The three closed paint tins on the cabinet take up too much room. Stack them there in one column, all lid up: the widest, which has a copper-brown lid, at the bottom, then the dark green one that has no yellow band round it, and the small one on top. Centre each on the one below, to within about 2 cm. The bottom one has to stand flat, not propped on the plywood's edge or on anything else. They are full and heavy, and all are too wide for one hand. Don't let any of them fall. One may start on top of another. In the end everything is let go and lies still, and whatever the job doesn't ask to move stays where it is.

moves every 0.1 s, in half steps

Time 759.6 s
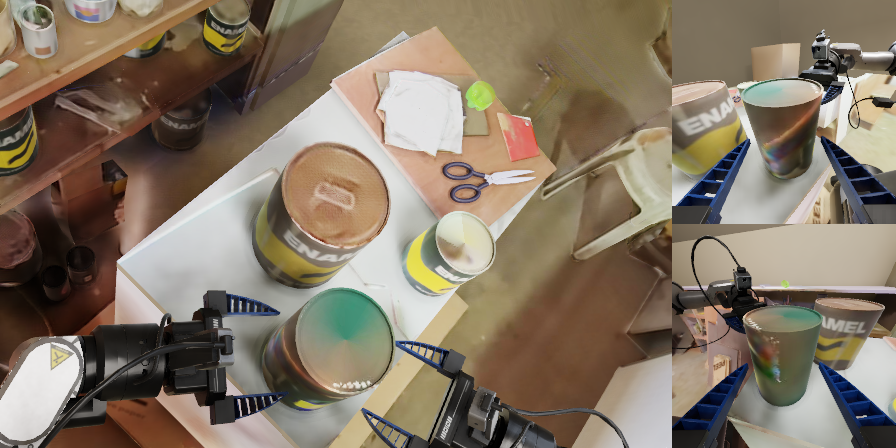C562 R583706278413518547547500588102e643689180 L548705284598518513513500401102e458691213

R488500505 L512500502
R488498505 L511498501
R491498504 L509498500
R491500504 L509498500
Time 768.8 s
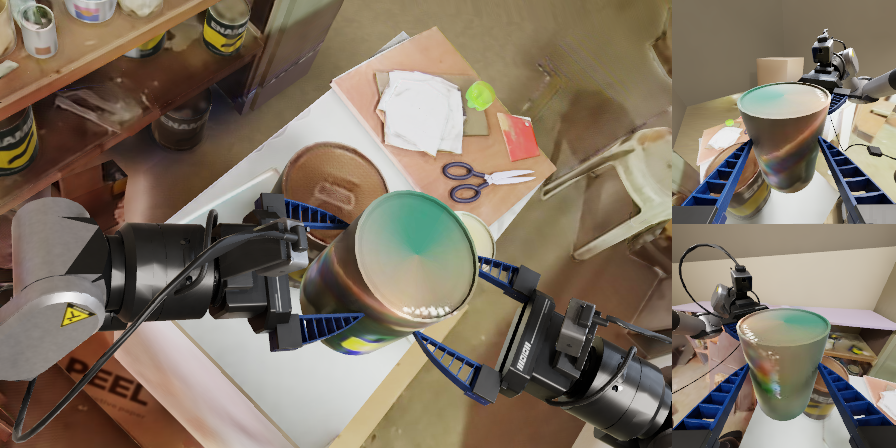C562 R577650293413517547547500588099e666672212 L553649297597517515515501401094e446673248

R481480512504494505500 L510484506500506496500
R479480516504496505500 L512484507500506496500
R479480516504496505500 L511484509500506496500
R479478516504494505500 L511482509501506494500
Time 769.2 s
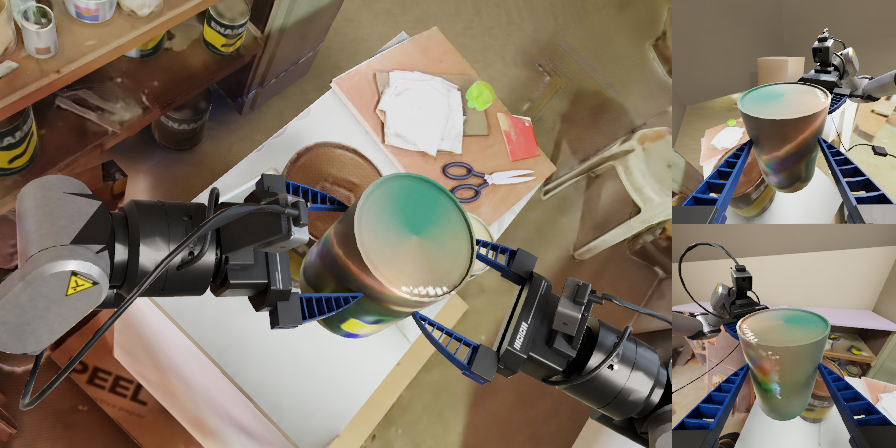C562 R577650298413517547548500588099e666672217 L553649303597517515515501401094e448673252

R477478517504494505500 L511482509501506494500
R477478517504494505500 L511482509501506494500
R478478515504494505500 L512482507500506496500
R478476515504494505500 L512482507500508496500
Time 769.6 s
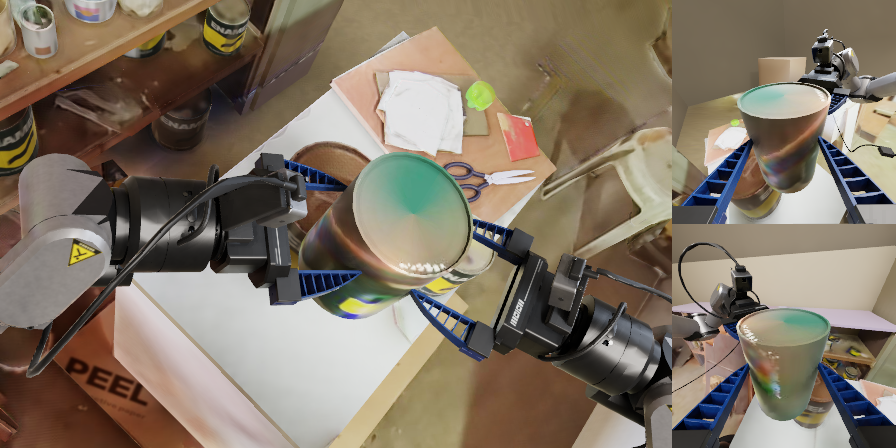C562 R576650304413516547547500588099e665671222 L553649309597517515515501401093e449672256

R478476515504494505500 L512482507501508494500
R478476515505494503500 L512482507501506494500
R478476515505494503500 L514482508500506496500
R477476517504494505500 L514480508500506496500
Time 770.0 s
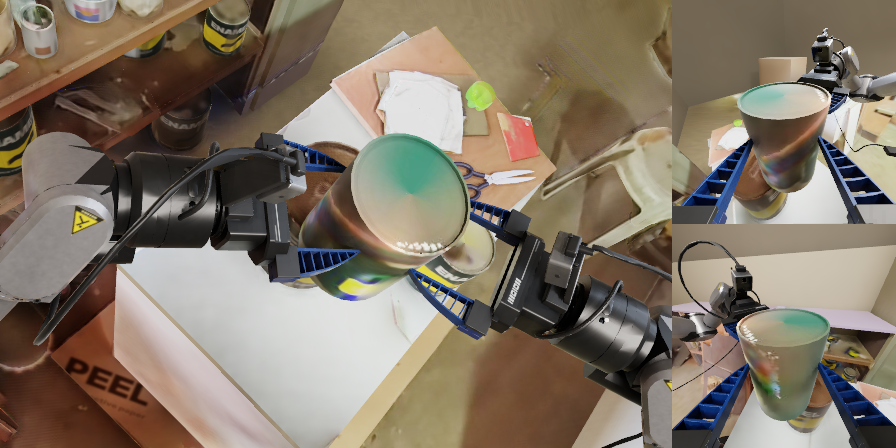C562 R576650310413517547547500588098e664670227 L552649315597517515515501401093e451671259

R477476517504494505500 L514480508501506494500
R476474514504494505500 L515480506501508494500
R475474516504494505500 L515478506501508494500
R475474516504494505500 L515478506501508494500
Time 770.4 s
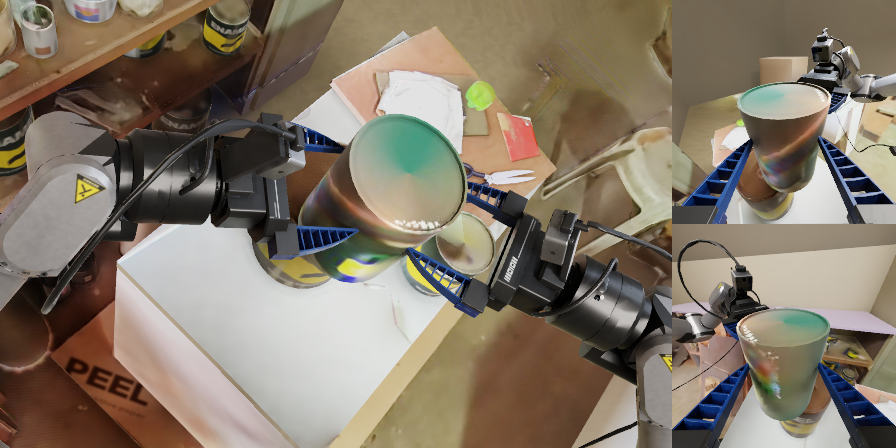C562 R576649316413517547547500588098e662670232 L552649321597517515515501401093e454671263

R475474516504494505500 L517478507501508494500
R475474516504494505500 L517478507501508494500
R474474513506494506500 L516478504501508494500
R474474513506494506500 L517478503501508494500
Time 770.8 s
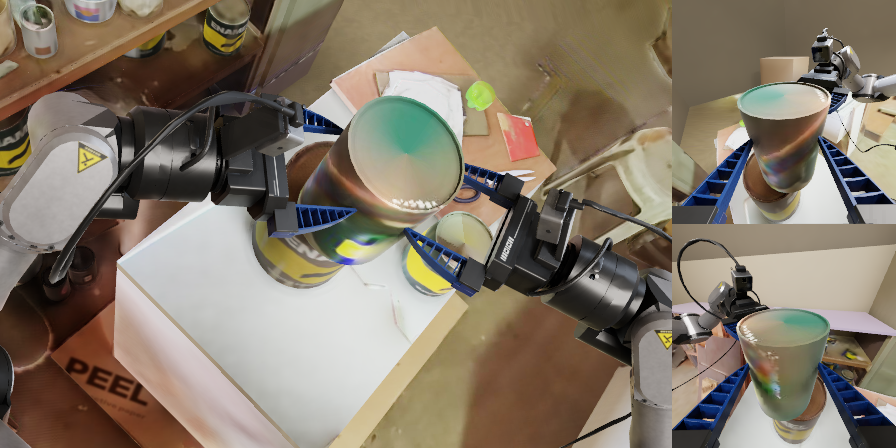C562 R575649322413516547547500588098e660669237 L551649326597517515515501401093e456670267

R473474515504494505500 L518480505501508494500
R473474515504494505500 L519480506501508494500
R472474516504494505500 L519478506501508494500
R472474509504492505500 L519478499501508494500
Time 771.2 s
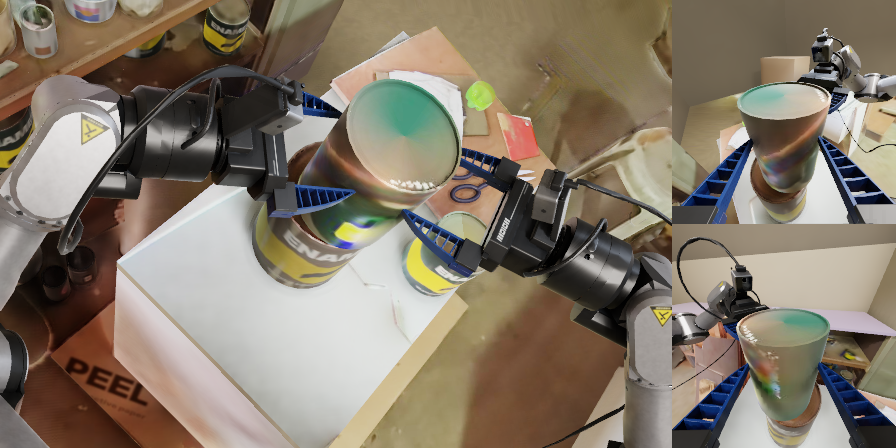C562 R575650328413517547548500588098e658668241 L551650332597517514514501401093e459668270

R472476509506492506500 L519480499501508494500
R471480511506494506500 L520484502501508494500
R470482513504494505500 L521486503502508492500
R470476504504494505500 L522482494502508492500
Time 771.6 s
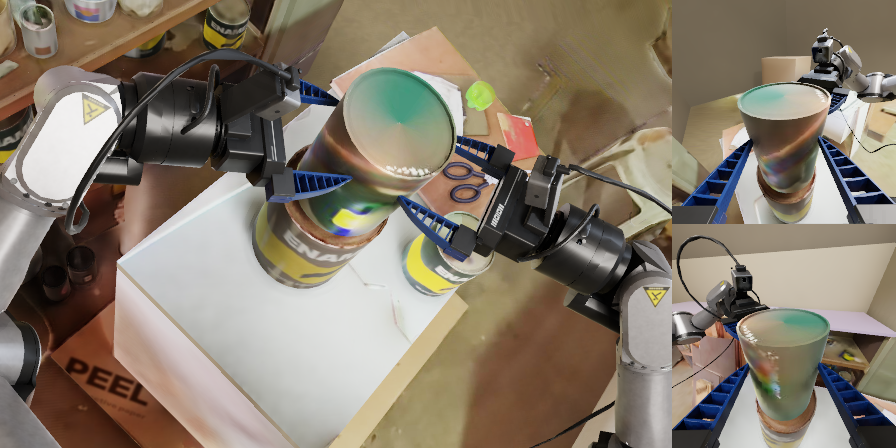C562 R575652332413517547548500588098e655668244 L551651337597517515515501401093e461668272

R470482499504492505500 L521486491501508494500
R471488502504492505500 L523494492501508494500
R471492495503492506500 L523500488501508494500
R470492488503494506500 L524498479501510494500
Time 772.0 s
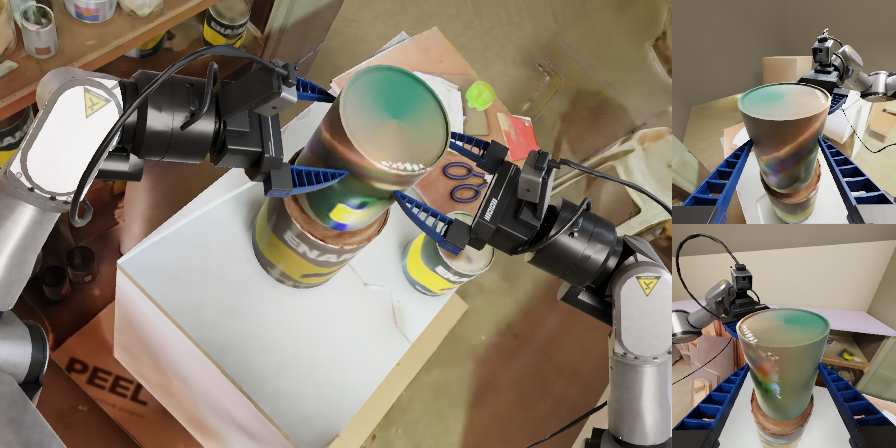C562 R575655335413517547547499588098e654669245 L551654339597517515515501401093e463669273

R469490485503494506500 L523496476501510494500
R469490485504492505500 L523496476501508494500
R469484485506492506500 L523492476501508494500
R470484483505492507500 L524492474501508494500
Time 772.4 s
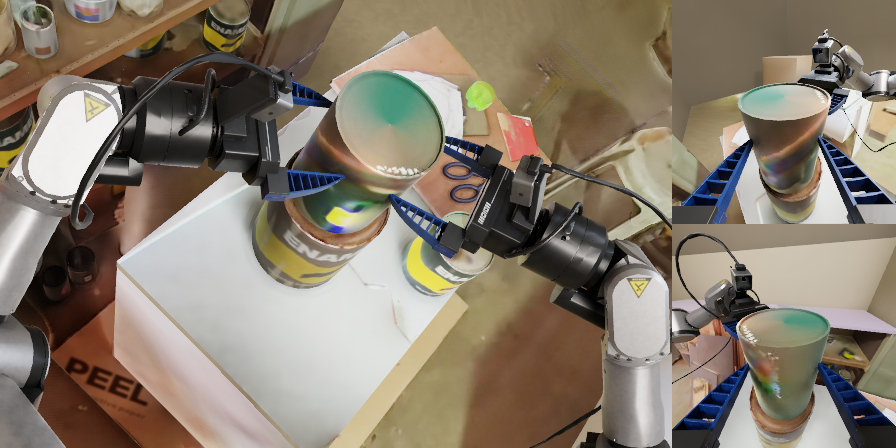C562 R574658335413517547548499588098e653671244 L551657339597516515515501401093e463670272

R472480484503492506500 L524486474501510494500
R472476484503492506500 L526484475501510494500
R473484482502492504500 L524492474500510496500
R473492482501492503500 L522498473499510497500
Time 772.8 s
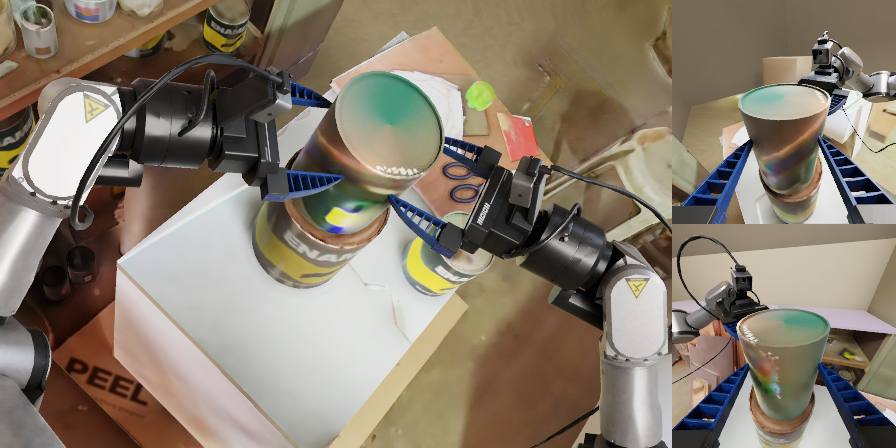C562 R575658335413516547548499588098e653671244 L551657340598516515515501401093e463671272

R479500484499494502500 L517506478498508499500
R483508486498494499500 L514514480497506501500
R492510491498496499514 L509514484498504503514
R499512495497498498500 L505514491498504503509
R508508491 L496506491499504502505
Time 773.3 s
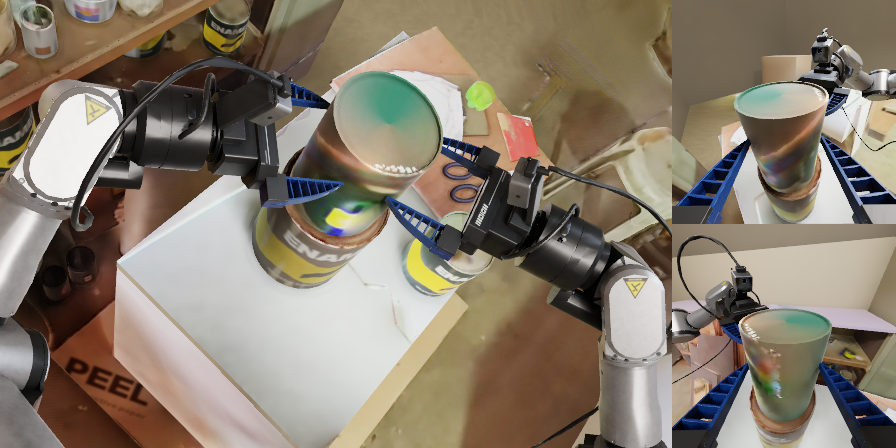C562 R574659335413517546547500588102e653671244 L551659339598517514514501401102e463671272

R515506490 L486504492
R520498489 L479498493
R524492491 L479494497
R521492491 L480492498
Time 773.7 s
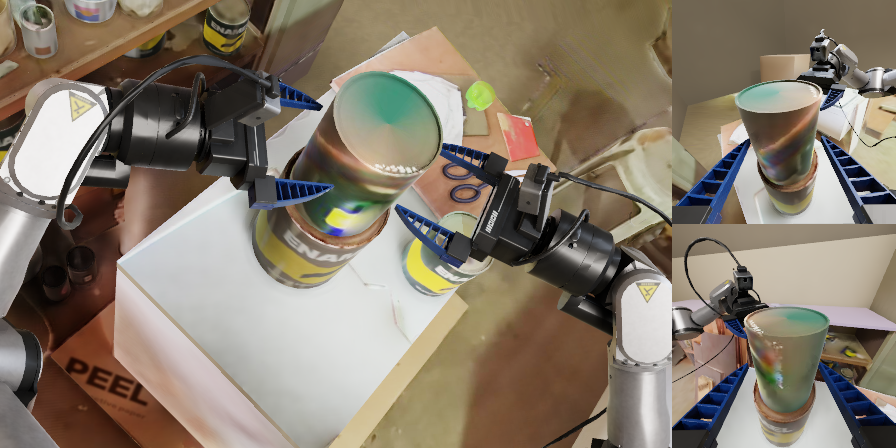C562 R578658333413517546546501589102e655671242 L548658338598517513513501401102e461670271

R518494492 L480494498
R517494491 L482494499
R516494493 L485496498e483488493
R516488493 L485488498e481484494
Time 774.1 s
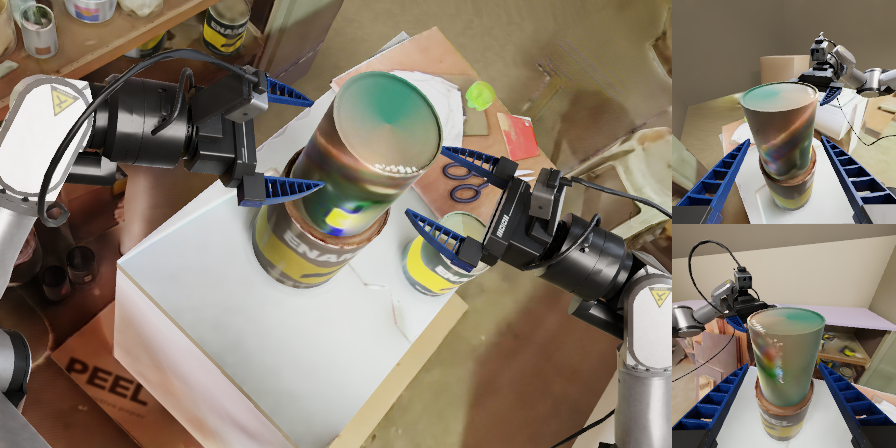C562 R580657331413517546546501589102e657670241 L544657337598517513513501401102e459668270

R518480492 L482484499
R519476490 L483480497
R518476492 L481476496
R516480493 L486480497
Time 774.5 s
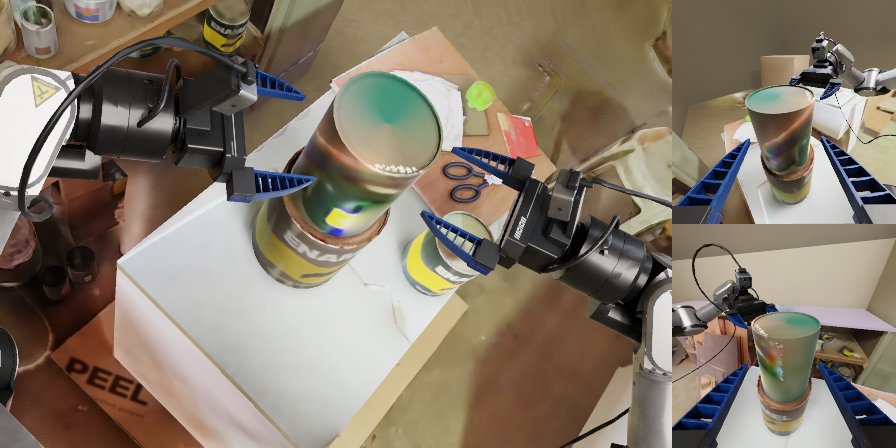C562 R583654330413518546546501589102e658669240 L541654337598517513513500401102e457666270

R509488496 L493488501
R503494499 L498496499
hold
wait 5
R510504499501502498500 L498504496
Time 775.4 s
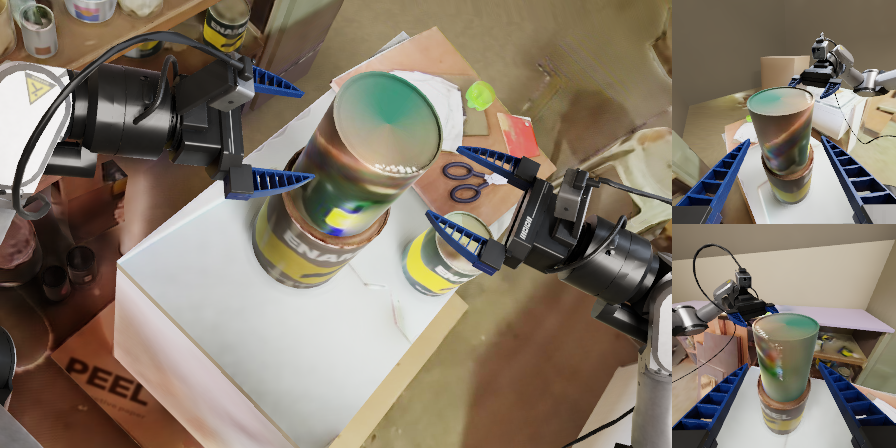C562 R584652329413518546547500588102e659668240 L540652337598517513513500401102e456665269

R520510498499502497500 L496508491499498502500
R524516498499500495500 L494512487
R526518499497500494500 L494512487
R528516500 L494514487499498502500
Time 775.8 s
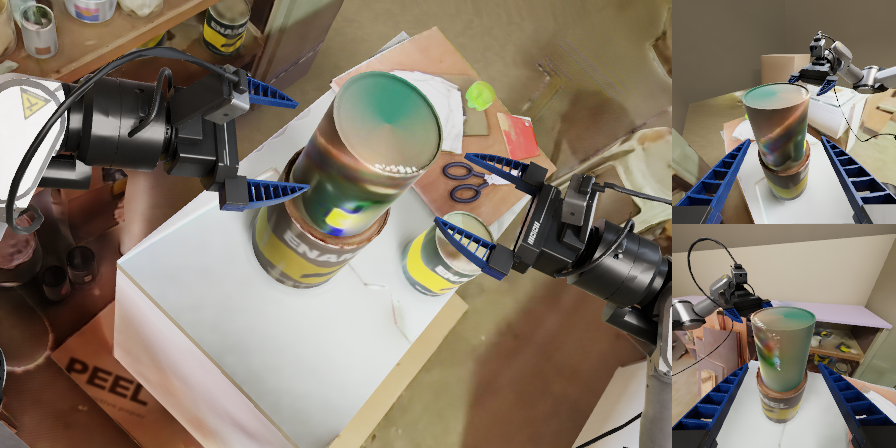C562 R589655328414521546546499589102e661667238 L539654334597518514514500401102e454666267

R528516500498502496500 L494512487e481498480
R526516499 L493512489501498503500
R524516498498500496500 L494514487
R526518499496500495500 L495514488499498502500
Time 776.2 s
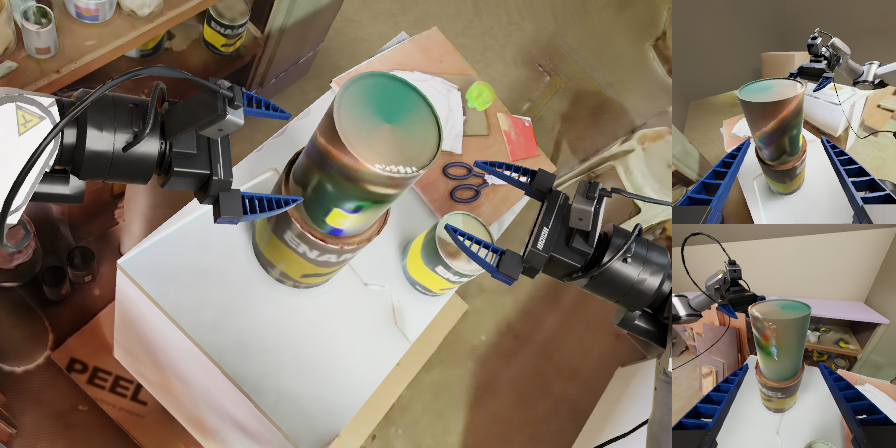C562 R593658328414524545547500588102e662666237 L538657331597520515515500401102e451666263

R528516500497500494500 L493512489
R528516500 L494514487501498503500
R528514500498502496500 L494512487
R529518498496502495500 L494512487499498502500
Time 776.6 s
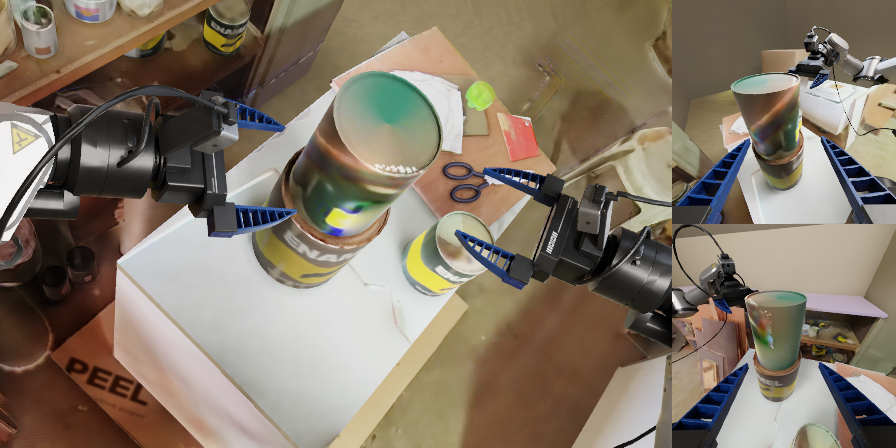C562 R598660328415528545547500588102e663665236 L537659328597521516516500401102e449667260

R529518498496500495500 L494512487
R518512501 L495508493
R516510500499502497500e512486491 L497508494501498503500
R520514498499500495500e516482488 L499510490
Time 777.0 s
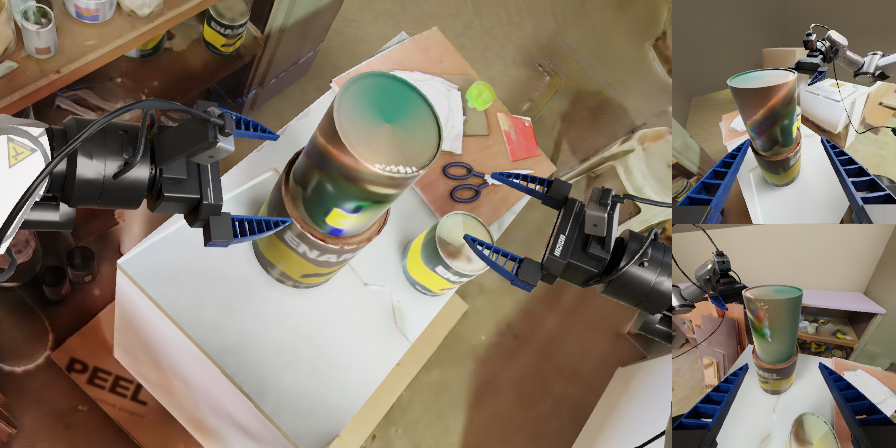C562 R603663327416531545547500588102e665663235 L536661326596522516517500401102e448668257

R527524497497500494500 L499514486499498502500
R526520499496502495500 L498516487499496502500
R526518499496502495500 L498516487
R526520499497500494500 L498514487
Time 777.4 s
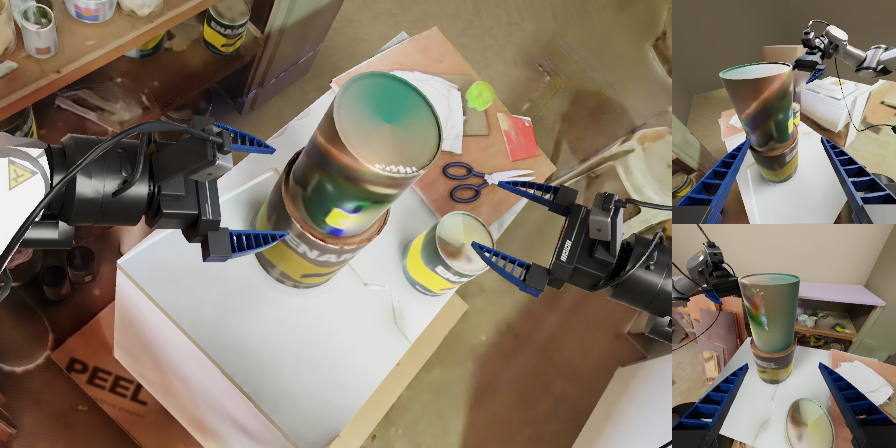C562 R608666327417535544547500588102e666661234 L536664323596524518518500402102e446669253

R526520499 L499514486501498503500
R516512500e511482493 L500510491
R516514500498502496500e514478492 L502510492
R524524498495502493500 L503514490499498502500
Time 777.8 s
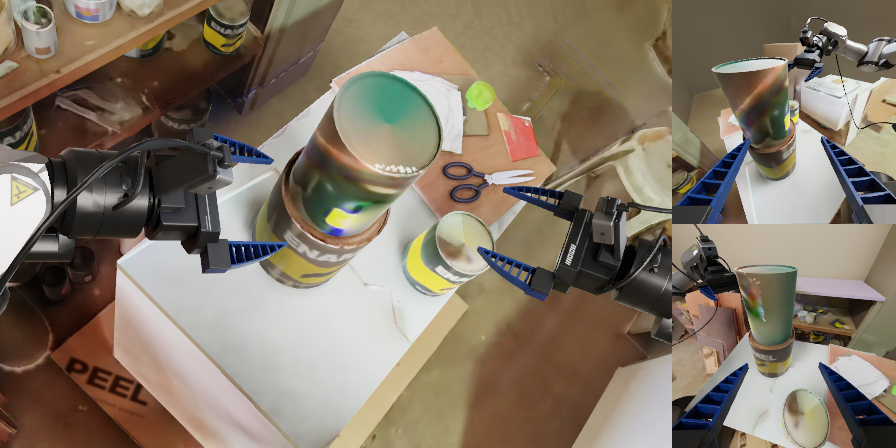C562 R612669326418538544547500588102e668658233 L536666321595525519519500402102e445670251

R526522499497500494500 L503516486
R525520500 L503516486499498502500
R523520499498500496500 L505516487
R523522499497500494500e509480496 L506518485501496503500
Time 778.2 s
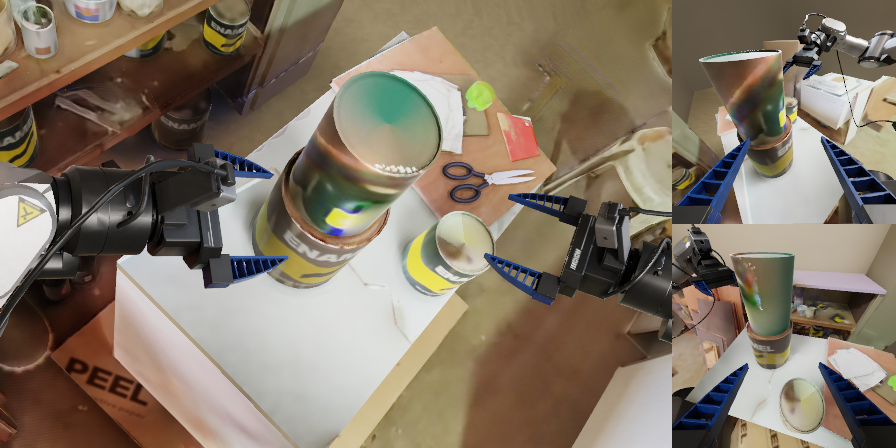C562 R616673326419541543547500588102e668657233 L537670318594526520521500402102e444671247

R523520499497500494500e509476496 L506518485
R519516499 L503510490
R516516500498502496500 L504510493499498502500
R519518499498500496500 L508514491
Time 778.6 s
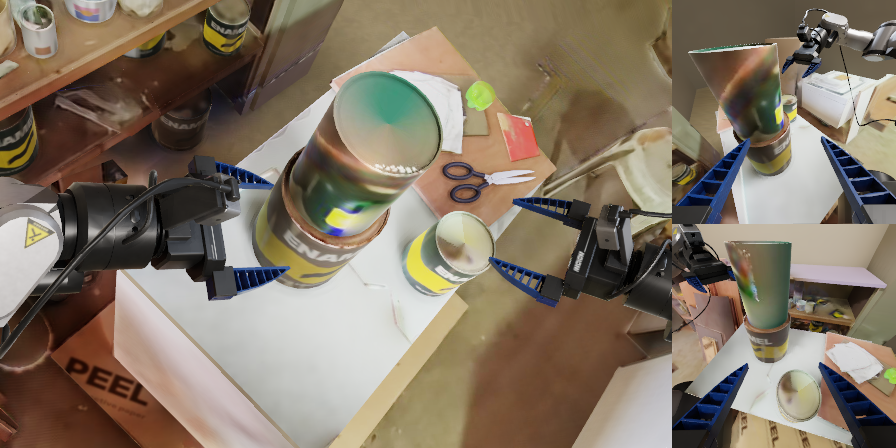C562 R620676326421544542547500588102e670654232 L538672315594528521522500402102e443671245

R524522498497500494500 L509518484
R523522499497502494500e505484499 L509520484499498502500
R523522499497500494500e505482499 L509520484
R524524498497500494500 L510520483499498502500
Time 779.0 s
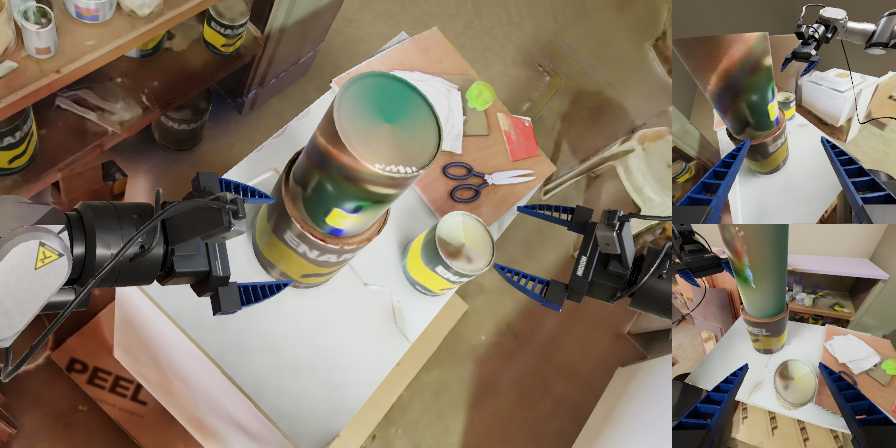C562 R624680325423548541547500588102e670652232 L539676313593529522523500403102e443672242

R523522499498500496500 L511520485
R516514500 L508512491499498502500
R513516501498502496500 L508512491
R516520500497500494500e504484500 L510518487499498502500
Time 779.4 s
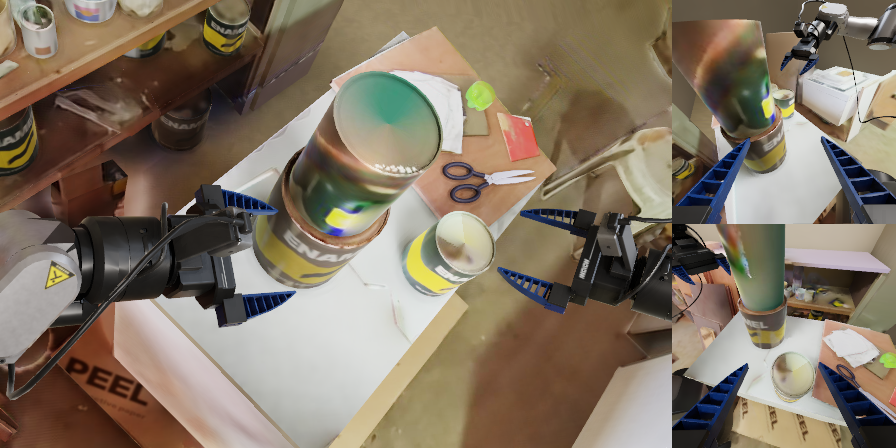C562 R628683325424551540547500588102e670651233 L541679310592530524525500403102e442672239

R522524498497500494500e503482502 L512522484
R524524498497500494500 L512520484499498502500
R522524498496500495500 L512520484498498503500
R521524500497502494500 L512520484
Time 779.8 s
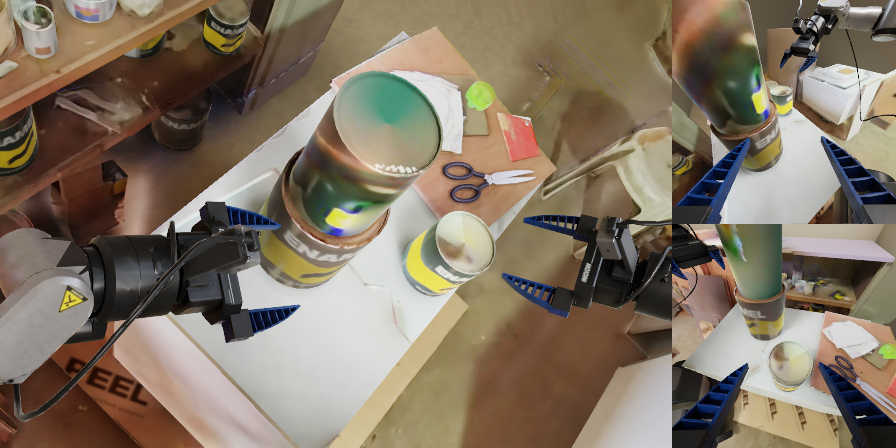C562 R632688325426555539547500588102e670649234 L543683307591532524526500403102e442673237

R518522501 L511518485501498503500
R516524500498500496500 L511520488
R514528499496500495500e499488506 L515522486499498502500
R510526499497500494500e501486505 L515522486
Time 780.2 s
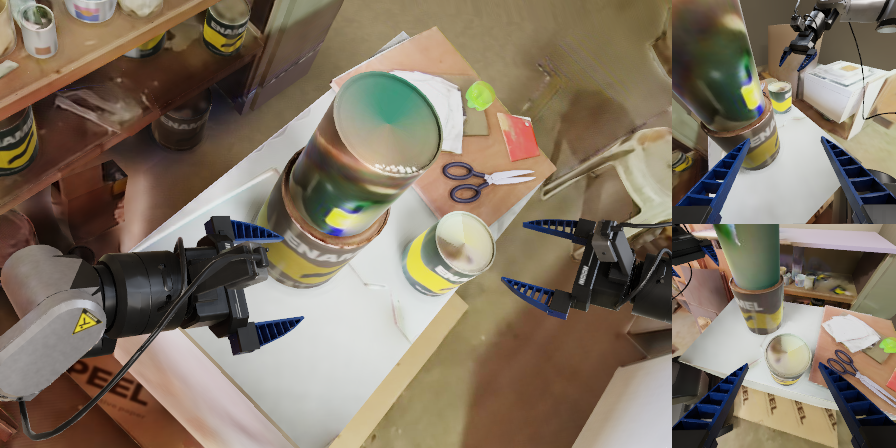C562 R634692325427557538547500588102e670649235 L545687305590534526528500404102e442673235

R517528498497500494500 L515522486499500502500
R514528499499500495500 L517522487
R512528500497500494500 L517520487499498502500
R507522499 L513516489
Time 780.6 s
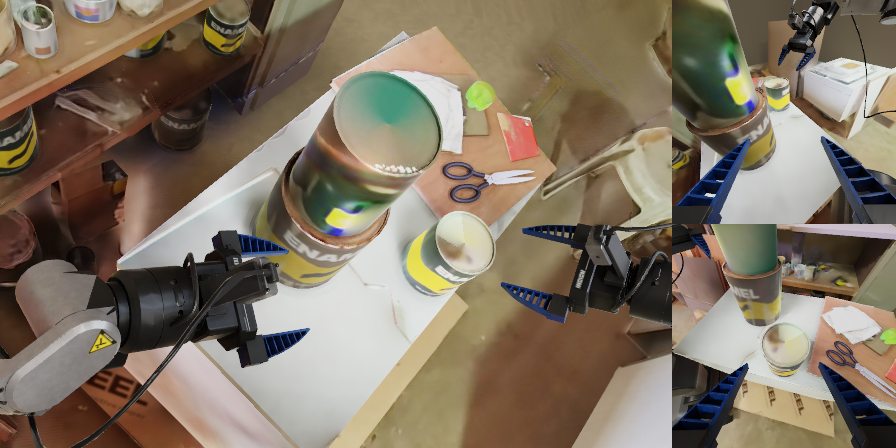C562 R638697325430561537547500588102e670648236 L549691302590535527528500404102e443675234

R504520500498500496500 L513516489
R504524500 L517520491499498502500
R503528502498500496500 L519522490
R504530500496500495500e498492508 L519520490499500502500
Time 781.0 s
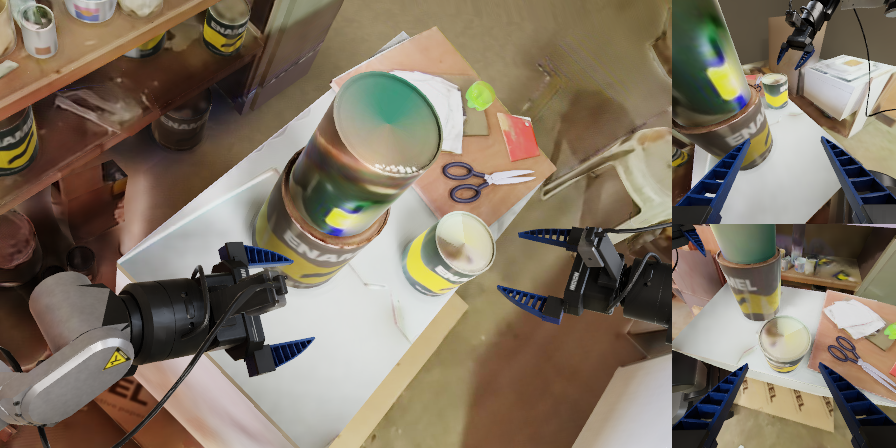C562 R639701325432563537547500588102e669649237 L551695300589537527529500404102e443676234

R502526501498500496500e499490506 L519520490
R507528499497500494500 L519518490502498501500
R504524500 L519516490
R502524501499500495500 L519518490499500502500
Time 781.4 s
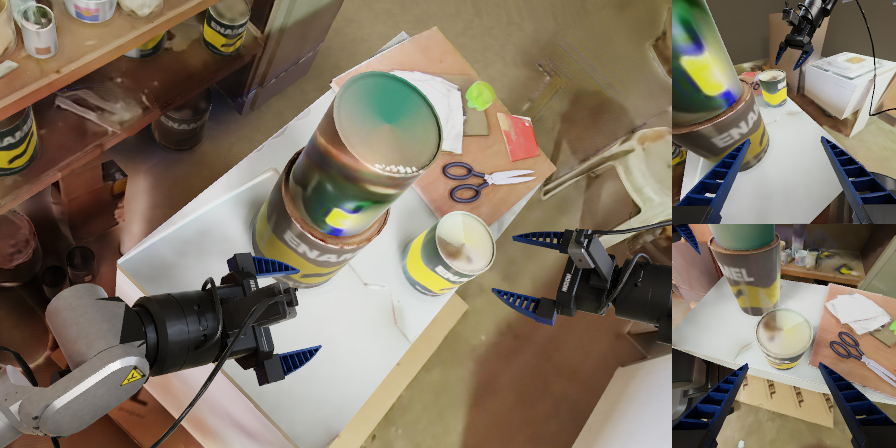C562 R640706325434566535547500588102e668649238 L555700298588538529531500405102e446679233

R502528501 L518520492
R498528499498498496500 L520520493499498502500
R500530500496500495500 L520522493
R500528500 L522520490
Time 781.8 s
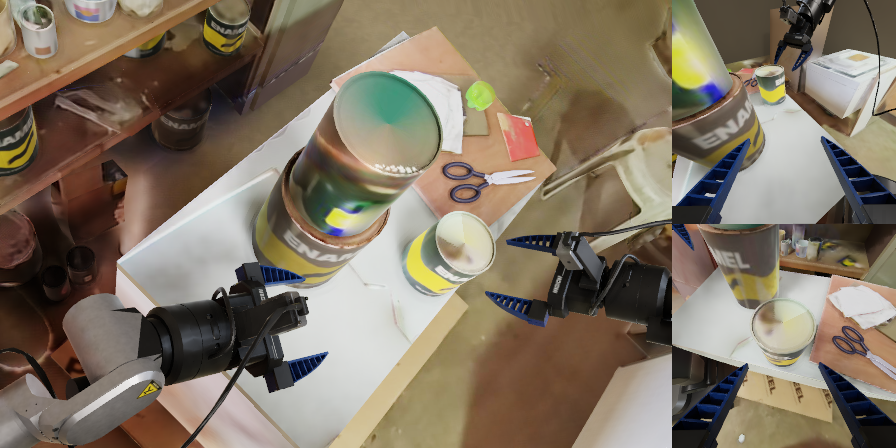C562 R640711325436569534547500588102e667650239 L559704297587539529532500405102e448683233

R499528502498500496500 L521520491
R500522500 L514516496499500502500
R497520501499500497500 L514516496
R499524502499500497500 L518518497499498502500
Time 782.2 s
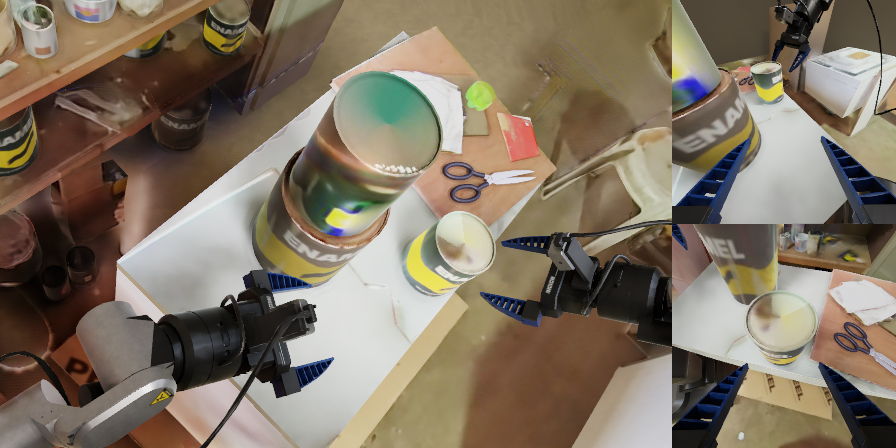C562 R640715326437570534547500588102e666651240 L562708296586540530532500405102e451686233

R497528498498498496500 L518520497
R498526499 L516516496
R497520501499500497500 L515516497
R497518501e498496503 L514514499
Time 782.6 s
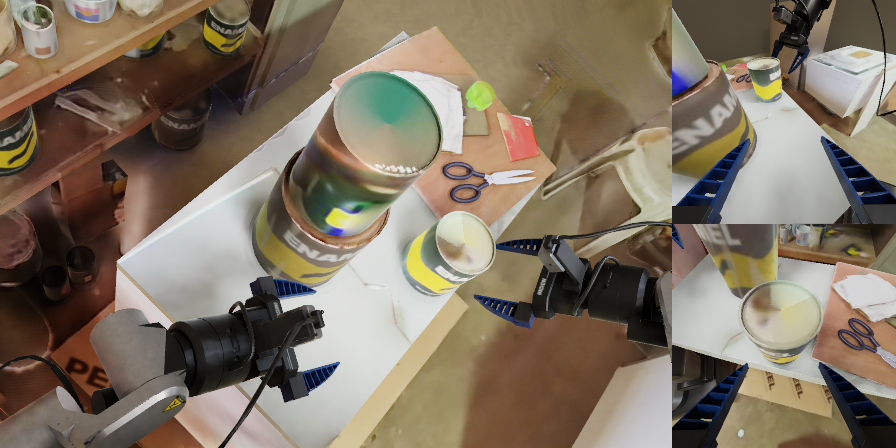C562 R639719326438572533547500588102e665653241 L564711295586541530533500406102e454689232

R497518498498500496500e498496503 L513512498
R503514499 L510510499502498501500
R499510502 L509508500
R497512501 L509510496
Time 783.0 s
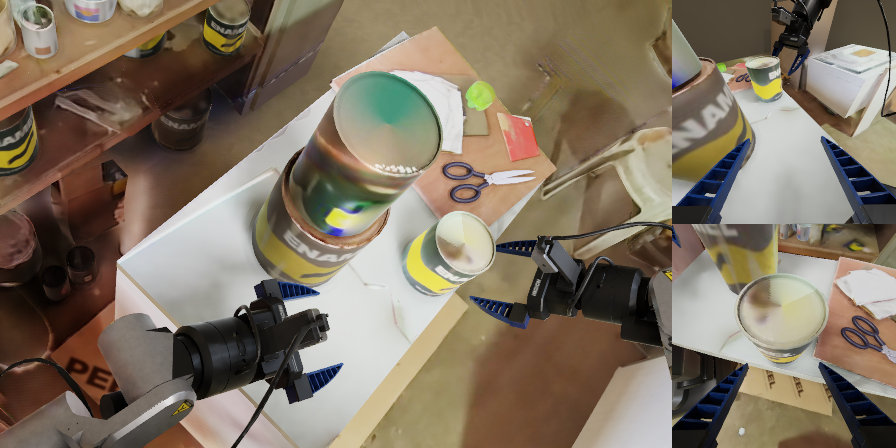C562 R639722326439573533547500588102e665652242 L567713295586541531534501406102e457691231

R498514499 L508510498
R498514499 L507510499
R499514497 L507508499
R499514497499500497500 L507506499
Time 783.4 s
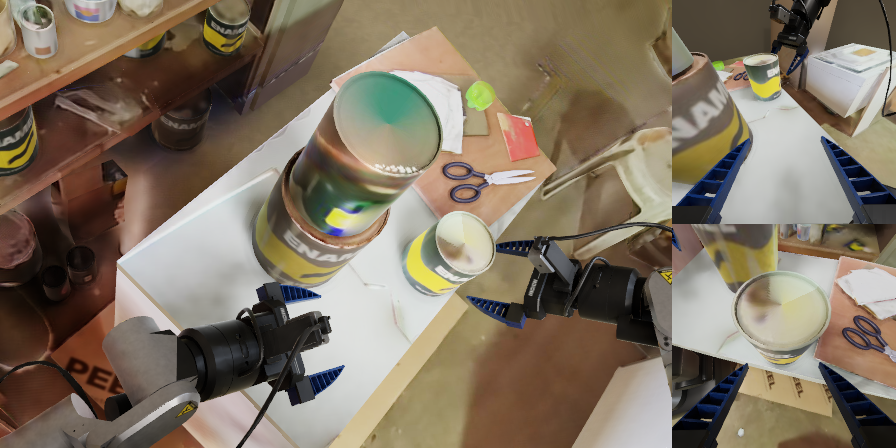C562 R638723326440573533547499588102e665653242 L568715295586541531534500406102e458692231

R499514497 L507504499
R498512496 L506506501499500502500
R499512497 L508506502
R498512499 L507506499
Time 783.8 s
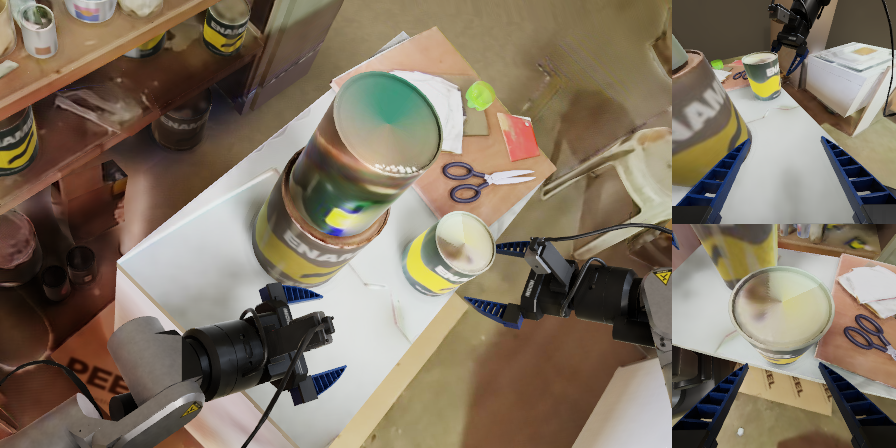C562 R638724326440573533547499588102e664654242 L569716295585542531534500406102e459693231

R499512497497500498500 L507506499
R499512497 L507506499
R497508501 L507506499
R500510500 L505506499
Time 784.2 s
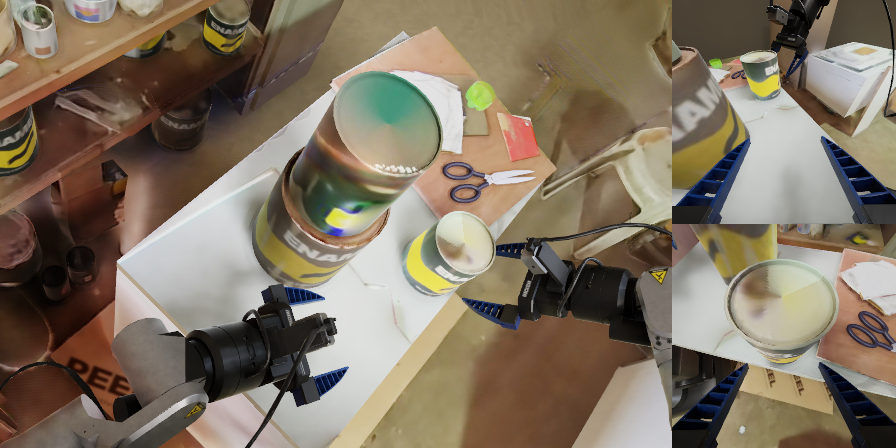C562 R638726326441574532547500588102e664654243 L570717295585542531534500406102e460694231

R500510500 L504506500
R498508499 L506504501
R498506499 L504502500
R498504499
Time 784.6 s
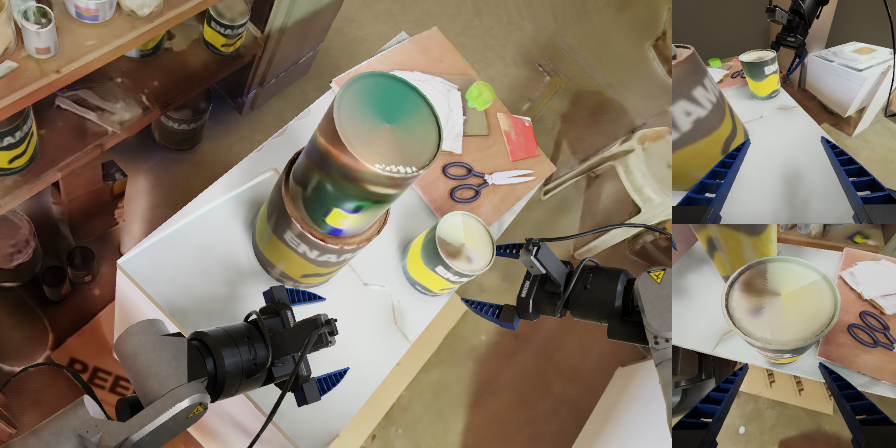C562 R638727326441574532547500588102e663654243 L570718294585542531534500406102e461694231

R498504499
R501504498
R501504498
R498504499
R498504499
R499504497
R499504497
R500504500
R501504498
R501504498
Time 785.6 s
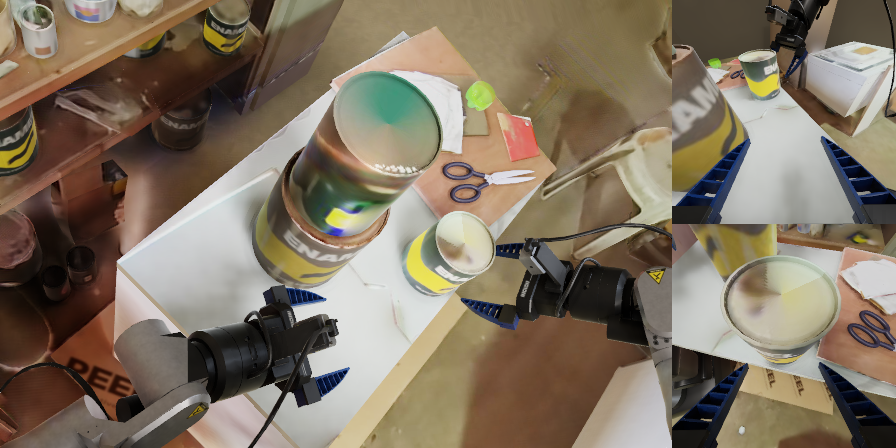C562 R638727326441574532547500588102e663655243 L570718294585542531534500406102e461694231

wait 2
R496504500
R492504502
R483502506
R475502511
R471500514
